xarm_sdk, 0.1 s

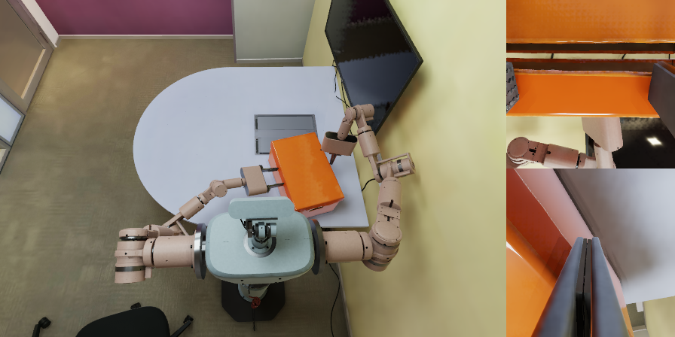R 507 -413 190, -15 1 -99, -25 -97 3, 0. L 433 -131 175, 23 -95 -23, 97 24 0, 81. Camera -176 35 1413, 47 -3 -88, -3 -100 1
right.set_servo_cartesian([507.4, -413.1, 190.4, 178.4, 8.5, -14.9])
right.set_gripper_position(0)
left.set_servo_cartesian([432.9, -131.3, 175.0, 179.0, 76.9, 102.7])
left.set_gripper_position(839)

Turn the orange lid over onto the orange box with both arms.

right.set_servo_cartesian([506.1, -404.6, 185.4, 179.1, 9.0, -14.4])
left.set_servo_cartesian([432.8, -133.4, 172.6, 181.7, 77.9, 105.9])
left.set_gripper_position(850)
